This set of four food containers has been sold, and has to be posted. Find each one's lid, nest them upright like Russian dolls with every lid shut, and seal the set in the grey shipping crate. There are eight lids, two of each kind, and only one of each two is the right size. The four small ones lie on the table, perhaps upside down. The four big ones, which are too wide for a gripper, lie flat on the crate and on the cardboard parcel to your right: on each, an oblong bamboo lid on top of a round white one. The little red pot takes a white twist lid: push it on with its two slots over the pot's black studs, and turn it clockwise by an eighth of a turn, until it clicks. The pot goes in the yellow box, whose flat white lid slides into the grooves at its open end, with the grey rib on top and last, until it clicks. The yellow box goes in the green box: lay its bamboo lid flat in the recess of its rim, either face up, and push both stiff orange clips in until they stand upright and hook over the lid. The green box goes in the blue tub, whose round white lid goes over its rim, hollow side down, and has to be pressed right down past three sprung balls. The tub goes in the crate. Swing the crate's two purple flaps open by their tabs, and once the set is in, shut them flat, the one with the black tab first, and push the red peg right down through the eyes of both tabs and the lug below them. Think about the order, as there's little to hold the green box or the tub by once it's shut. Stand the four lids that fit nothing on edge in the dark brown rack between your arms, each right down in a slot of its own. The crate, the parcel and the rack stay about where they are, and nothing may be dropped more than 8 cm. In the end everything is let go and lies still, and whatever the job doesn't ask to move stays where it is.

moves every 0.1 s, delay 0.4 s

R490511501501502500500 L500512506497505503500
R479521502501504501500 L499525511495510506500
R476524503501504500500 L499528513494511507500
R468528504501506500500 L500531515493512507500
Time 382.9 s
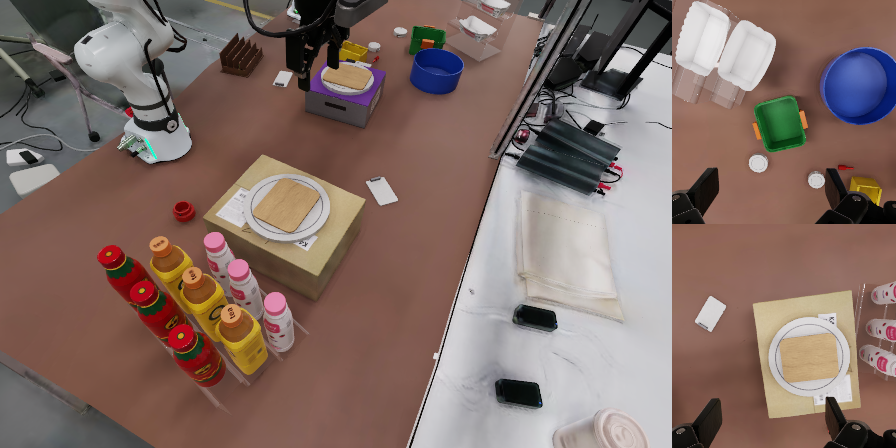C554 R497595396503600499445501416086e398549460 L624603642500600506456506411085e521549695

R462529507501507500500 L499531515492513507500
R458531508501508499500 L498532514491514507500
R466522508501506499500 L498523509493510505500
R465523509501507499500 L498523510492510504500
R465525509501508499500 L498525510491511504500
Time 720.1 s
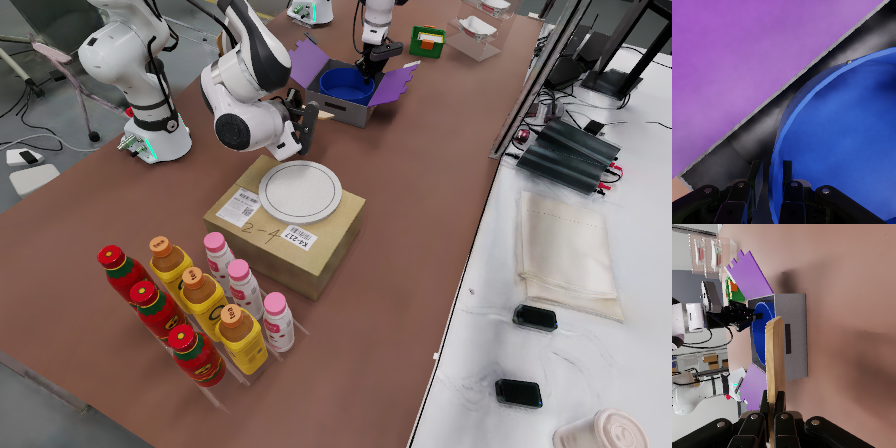C554 R485654456532547582482588456007e394547461 L543695559501600500413501451017e519566660

L511449532499507503500
L517470544499509503500
L520489552499510503500
L518502554499510503500
L509507540499508503500
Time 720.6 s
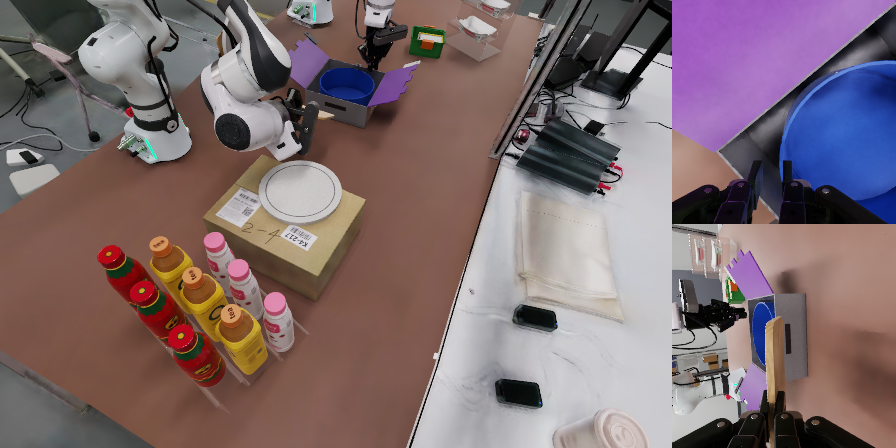C554 R485654456532547582482588456007e394547461 L545677560503600501412503453017e516561665

L508507537497508503500
L509506536497508503500
L513505540496509502500
L511502533496507502500
L512502535496507501500
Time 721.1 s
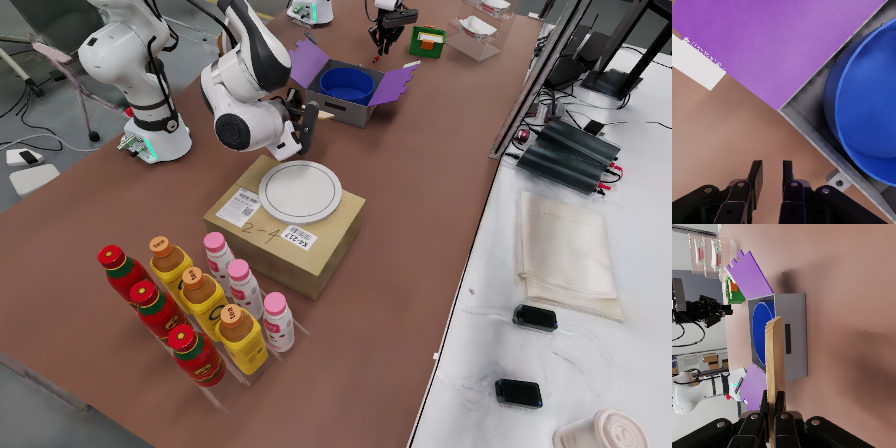C554 R485654456532547582482588456007e394547461 L554675576502600503408503462017e515554674

L513502537497508501500
L515503541497509501500
L512502533496508501500
L514502534496508501500
L515502537496508501500
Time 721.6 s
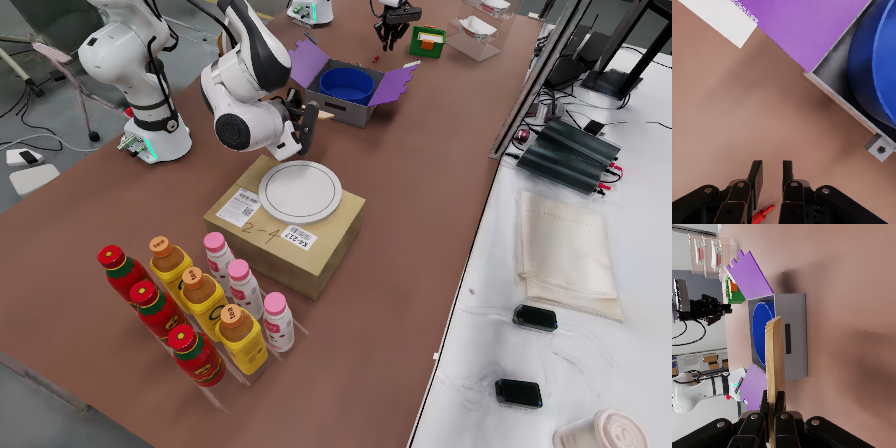C554 R485654456532547582482588456007e394547461 L560677588501600503405502470017e514551680

L517503541496509501500
L514502533496507500500
L515502535496507500500
L515502536496508500500
L517503540496509500500
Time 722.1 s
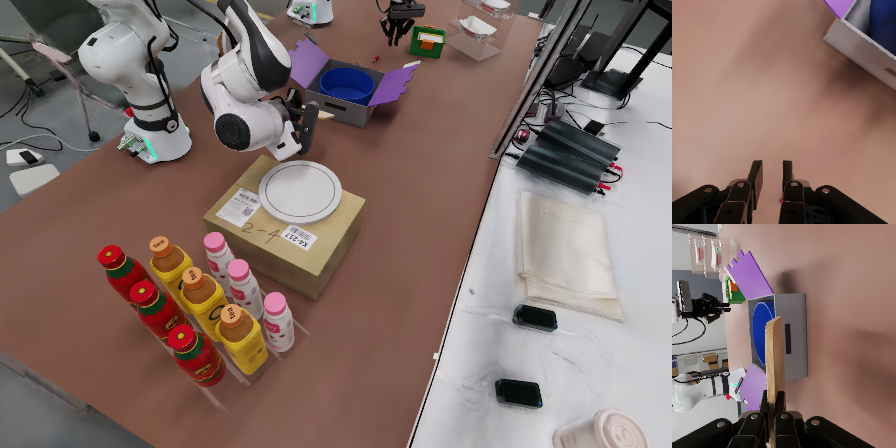C554 R485654456532547582482588456007e394547461 L567679601500600503402501480017e513549685

L513502533496507500500
L514502534496507500500
L515502535496508500500
L518502539497509500500
L514501532497507499500
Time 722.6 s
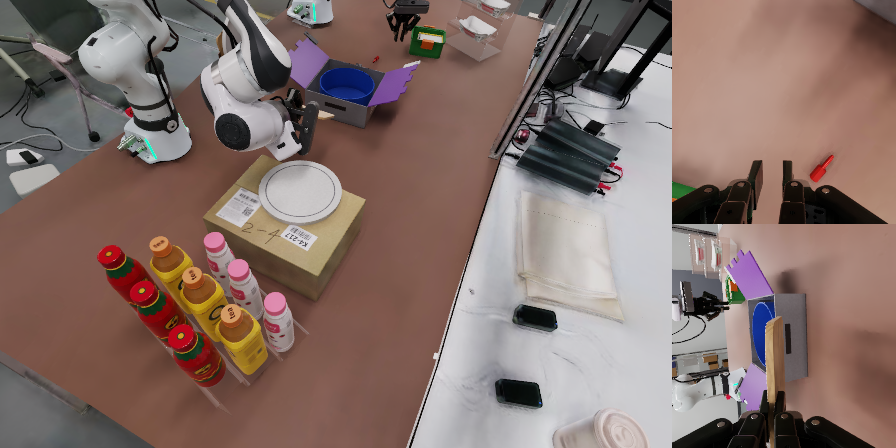C554 R485654456532547582482588456007e394547461 L574681614500600503401500489017e513547689

L514502533496507499500
L515502535496508499500
L517503540496509499500
L514502533496507499500
L515502533496507499500
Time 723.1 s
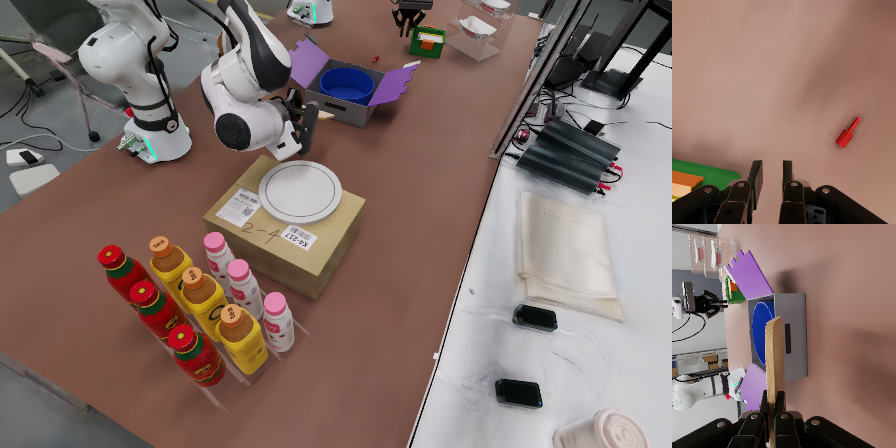C554 R485654456532547582482588456007e394547461 L581682627499600503400499498017e513546693

L515501533496507499500
L515501534497508499500
L513501530497507499500
L511501526497506499500
L509501521496505499500
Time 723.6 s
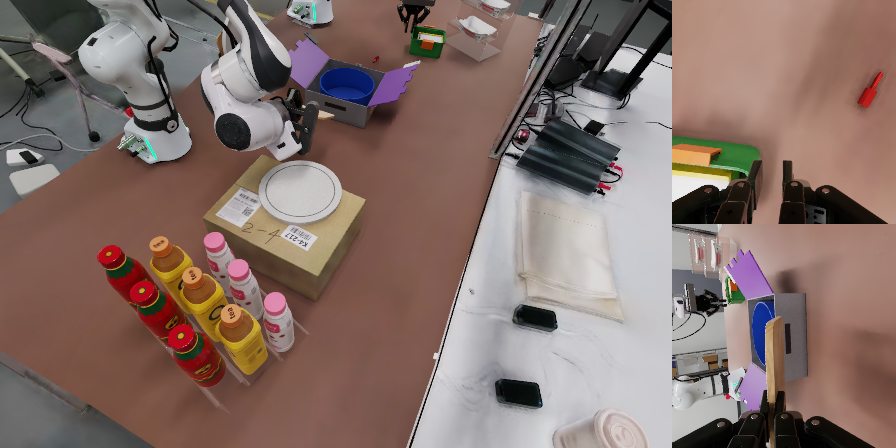C554 R485654456532547582482588456007e394547461 L588684640499600503400499507017e513546696

L507501518496504499500
L506501516496504499500
L504501513497503498500
L503500511497503498500
L503500510497503498500
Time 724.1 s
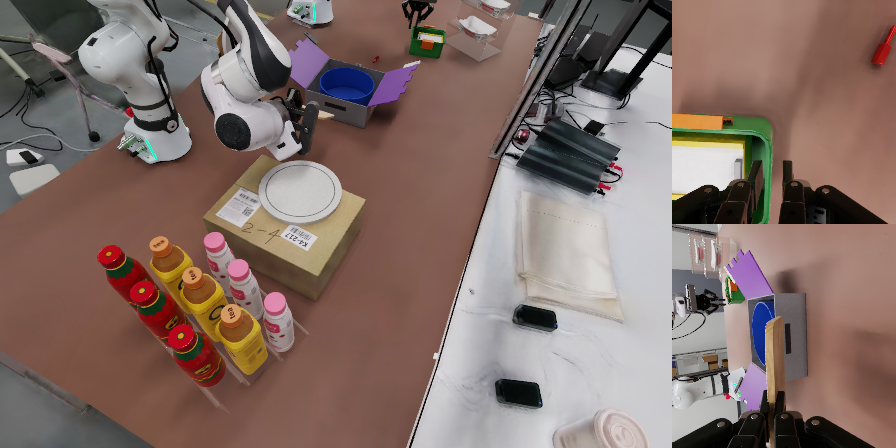C554 R485654456532547582482588456007e394547461 L594685650499600503401498514017e514546698

L503500510497503499500
L504500511497503499500
L503500509497502498500
L502500506497502498500
L500500504497502498500
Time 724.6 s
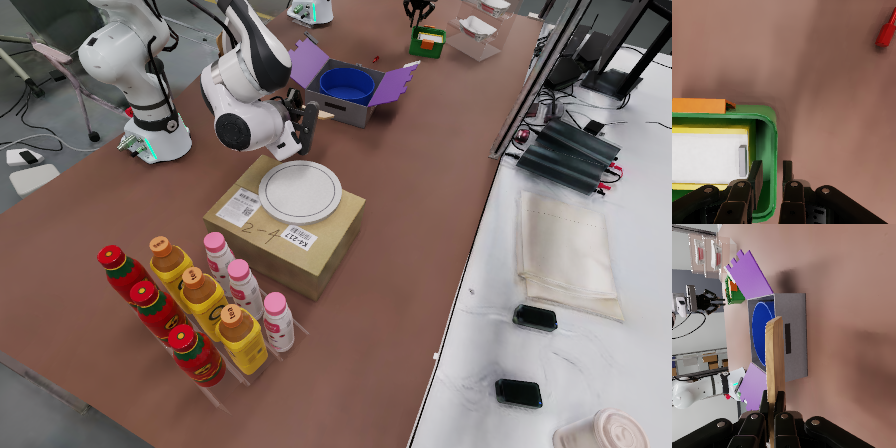C554 R485654456532547582482588456007e394547461 L596685654499600503402498517017e515546698

L499500503497502499500
L499500503497501499500
L499500503497501499500
L499500503
L499499502
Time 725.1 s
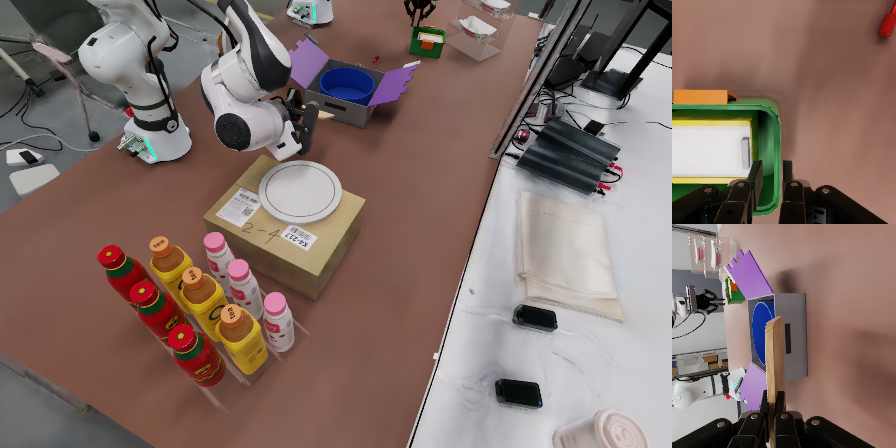C554 R485654456532547582482588456007e394547461 L597685656499600503402498519017e515546699

L498498501
L499498499
L499498498
hold
hold
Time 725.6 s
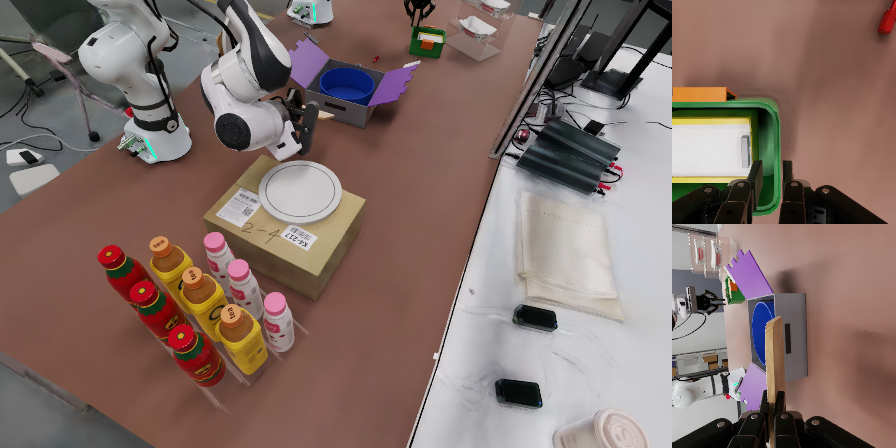C554 R485654456532547582482588456007e394547461 L597686657500600500402500520017e515546699

L499501498
L499501498
L500501499
hold
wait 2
L500512500500499500500
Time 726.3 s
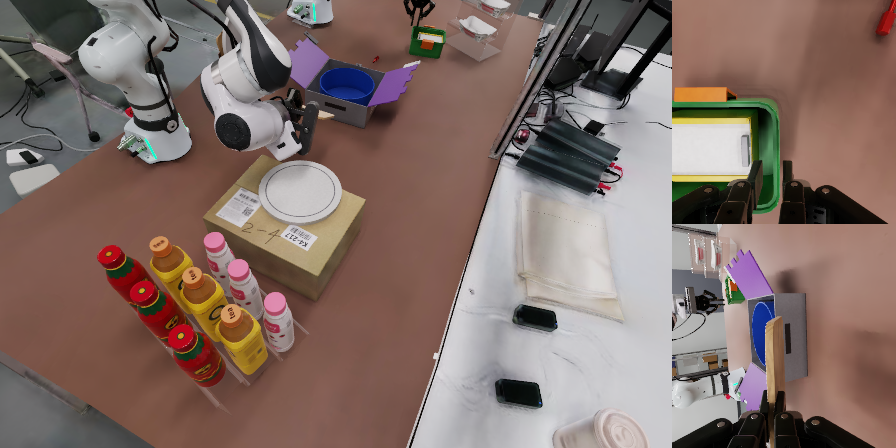C554 R485654456532547582482588456007e394547461 L597685657500600500402500520017e514545700

L499521500
L500523500500498500500
L501527500
L503526499
L505524499
L505521499
L505518500
L506516500
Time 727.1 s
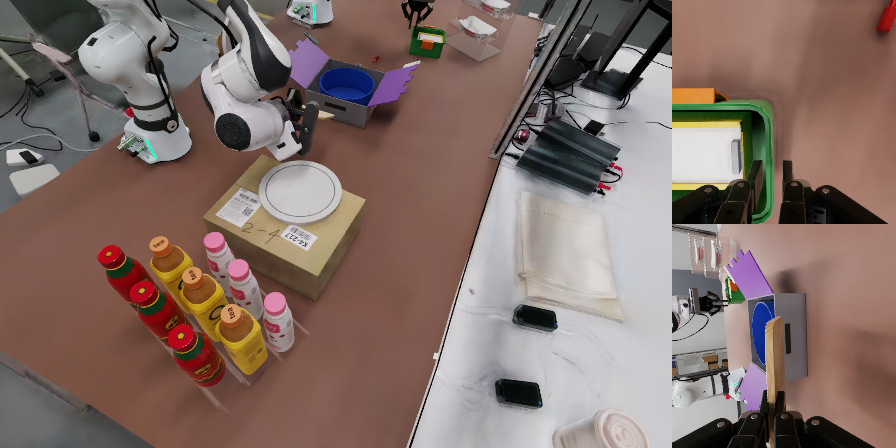C554 R485654456532547582482588456007e394547461 L595690657500600500402500520017e516546699

L500500500500500500500
hold
hold
hold
L501499501
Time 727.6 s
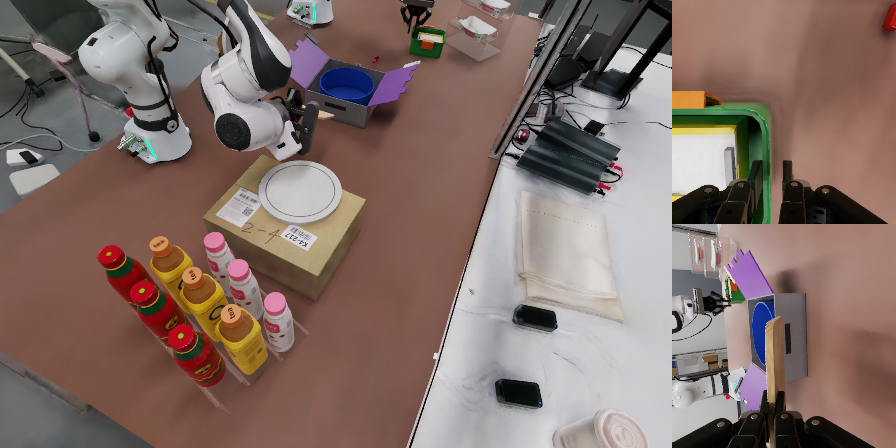C554 R485654456532547582482588456007e394547461 L595693657500600499402500520017e519547698

L503498502
L504496502501499500500
L505495503
L505495503
L505495503
L504498502
L503501502
L503505502
L502508502
L502510502
L502513502
L502516502
L503518502
L504516501
L504513501
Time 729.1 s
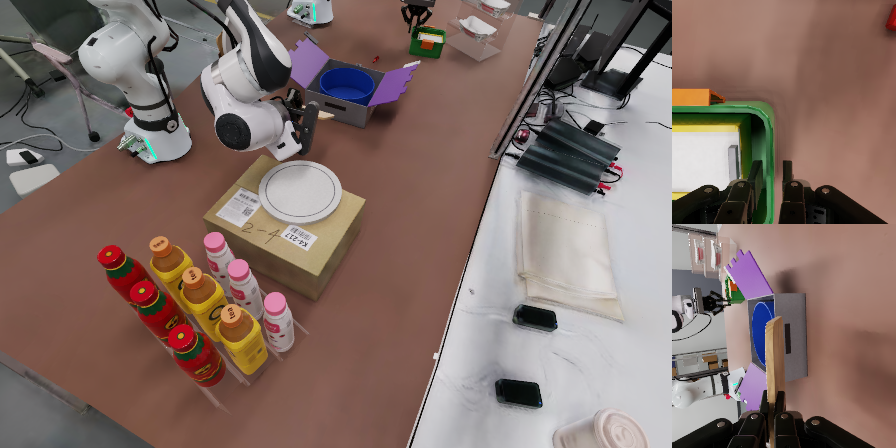C554 R485654456532547582482588456007e394547461 L596693657500600499402500519017e519547698

L505511501
L505509501
L505509501
L505509501
L505508501
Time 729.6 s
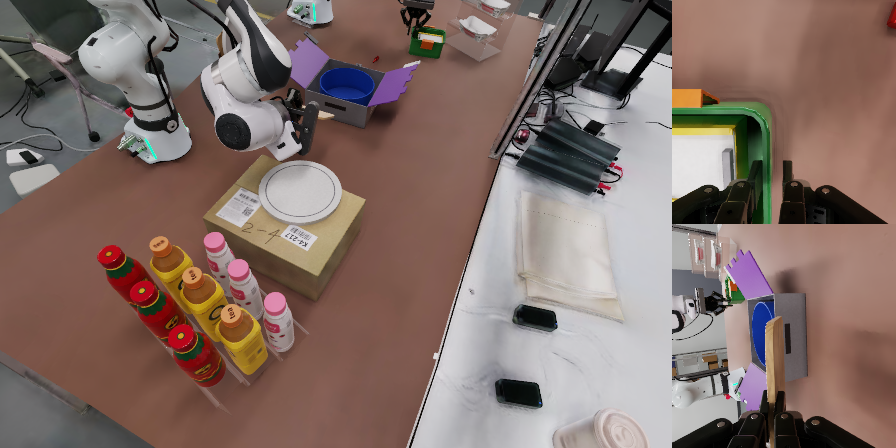C554 R485654456532547582482588456007e394547461 L595695657499600499402499519017e520548697

L505506501
L504503501
L504500500
L502498500
L501498500
hold
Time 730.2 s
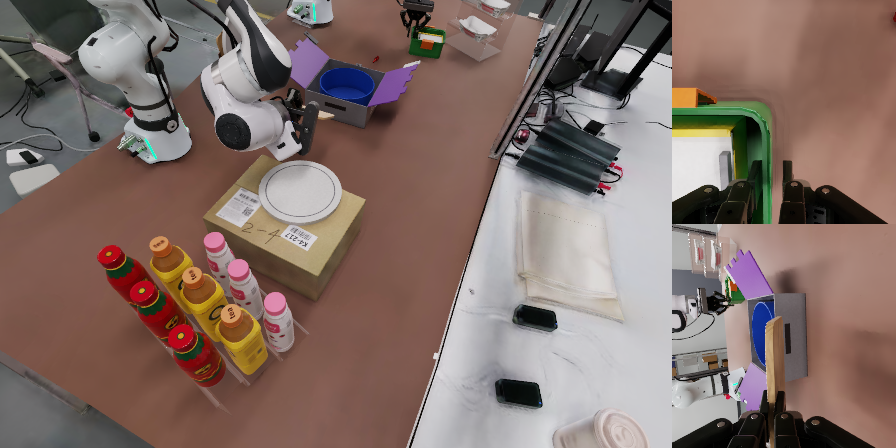C554 R485654456532547582482588456007e394547461 L596698658499600500402499519017e522549697

L498499500
L498499500
L498499500
L498499500
L498499500
L498499500
L498499500
L498499500500500499483
L498499500500500499483
L498499500500500500484
L498499500500500500491
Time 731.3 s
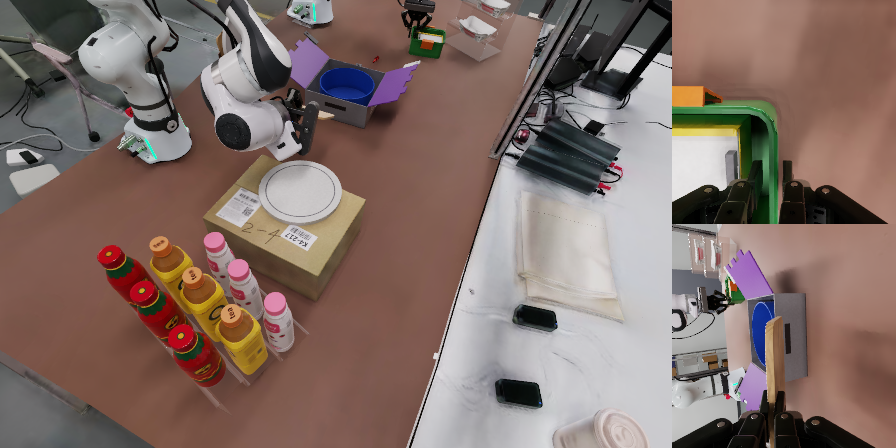C554 R485654456532547582482588456007e394547461 L597698658499600500402500519017e523549697

L498499500500500500491
L498499500500500500491
L498499500
L498499500
L498499500
L498499500
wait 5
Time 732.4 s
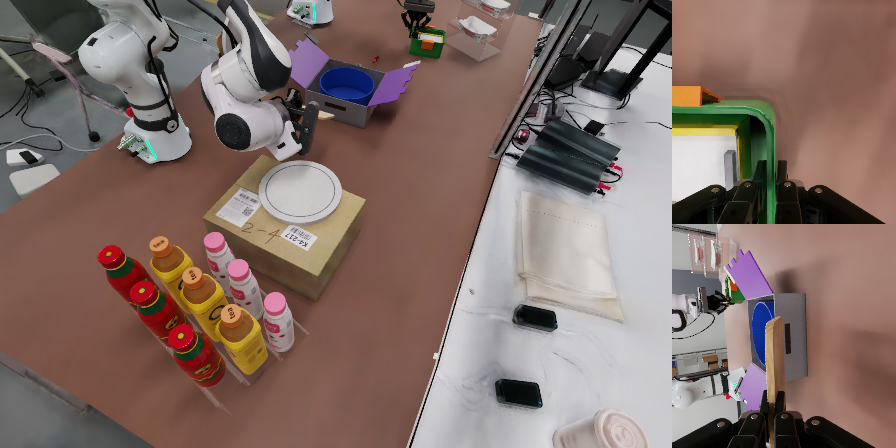C554 R485654456532547582482588456007e394547461 L597698657500600500402500519009e523549697

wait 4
L501499501
hold
hold
hold
L501491500
L501483500
L498475496
L495469493
L486466481
L477465470499501499491
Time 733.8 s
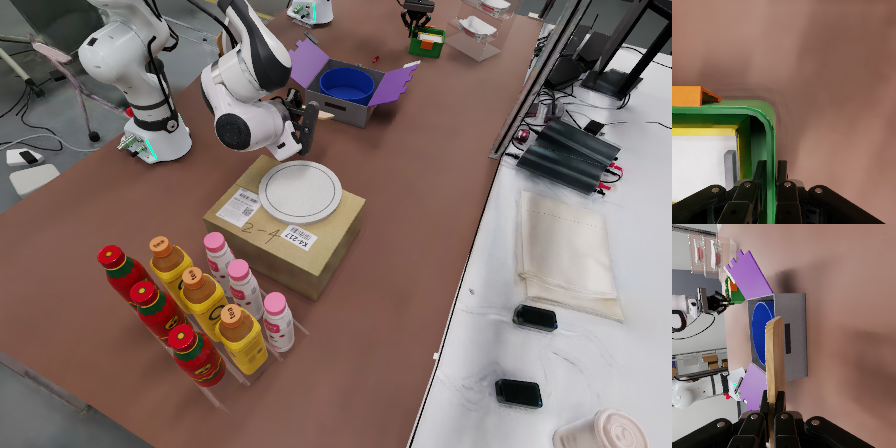C554 R485654456532547582482588456007e394547461 L596698658500600500402500519009e522549697

L470467463
L467469460499501499491
L473475468
L475475470499501500491
L475475470
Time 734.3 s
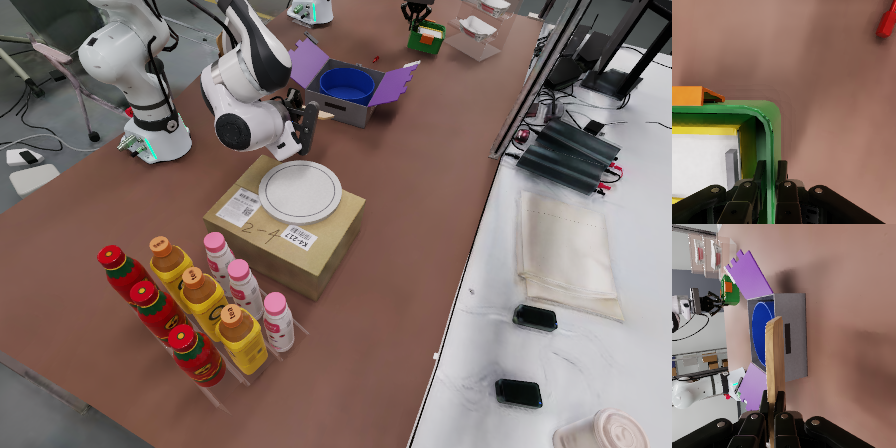C554 R485654456532547582482588456007e394547461 L593688654500600501402500520009e515546699

L479478473
L477476470498500500491
L476475467
L479477471
L477476469499500499491
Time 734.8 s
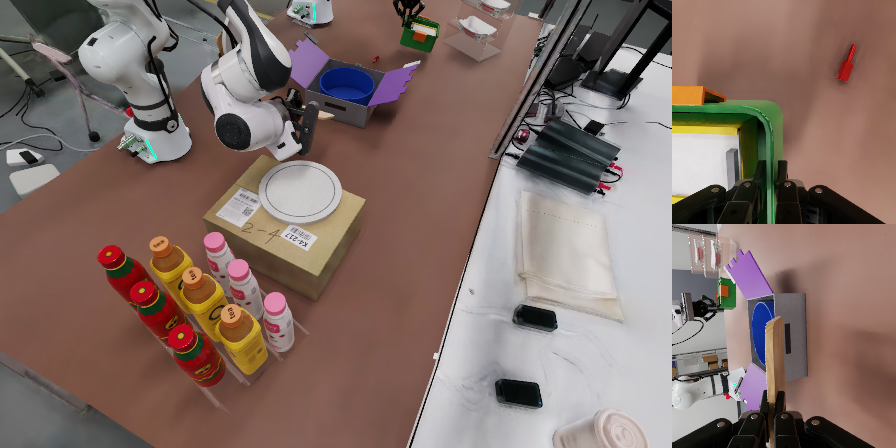C554 R485654456532547582482588456007e394547461 L583680643501600501403501522009e505543700

L475474466
L478476469499501500491
L477475466
L477474463
L481477466498500500491
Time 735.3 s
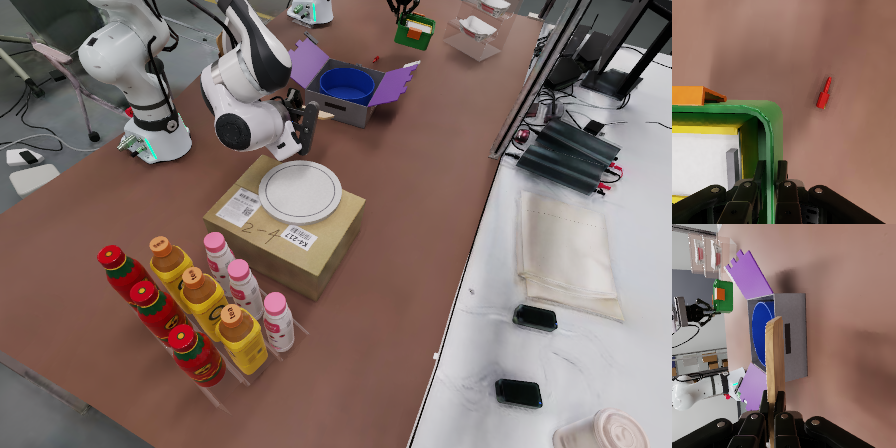C554 R485654456532547582482588456007e394547461 L574674634502600501403502524009e499542701

L478477463
L475477461498501500491
L478479465
L476479462
L475479460499501501491
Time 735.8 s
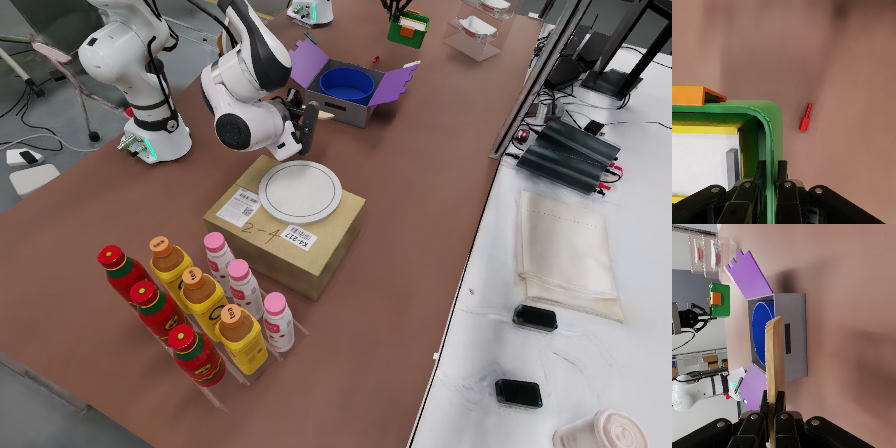C554 R485654456532547582482588456007e394547461 L565667625503600501403503525009e493542702

L478482463
L475483460
L473484458499501501491
L477487461
L475488458
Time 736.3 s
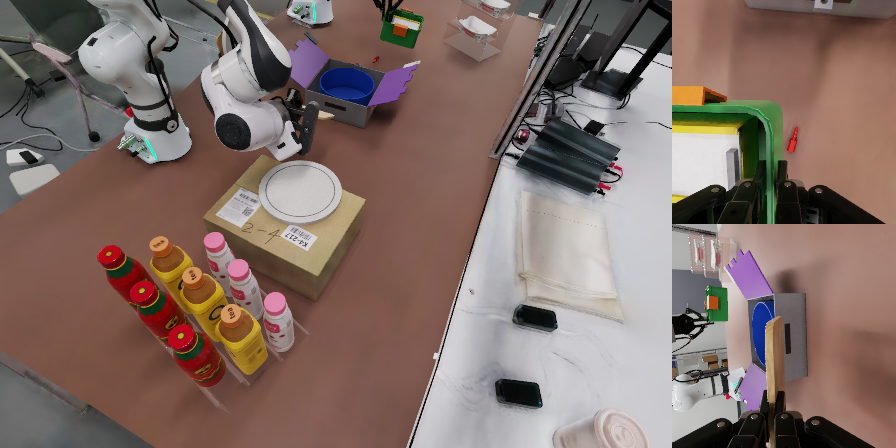C554 R485654456532547582482588456007e394547461 L555662614504600500404504528009e491542701

L474491455499501501491
L478493458
L477496455
L476498454500502501491
L481499457
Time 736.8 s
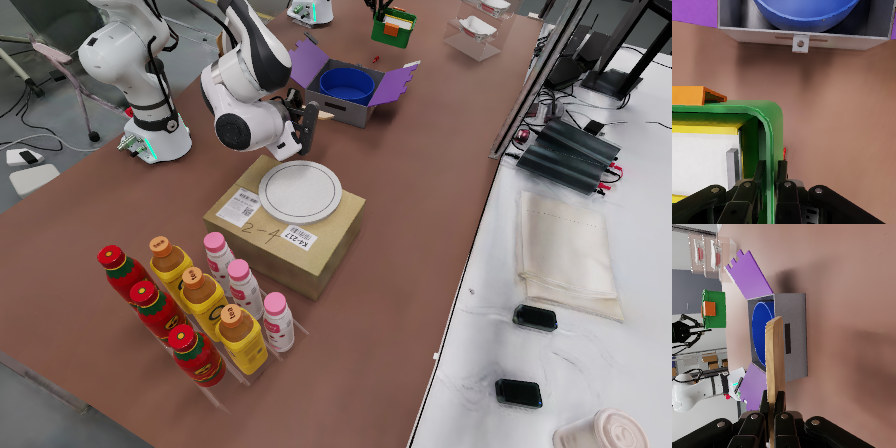C554 R485654456532547582482588456007e394547461 L545658604506600499404505529009e489542700

L478500455
L476501453
L480501457500501501491
L477503454500502501491
L476504452
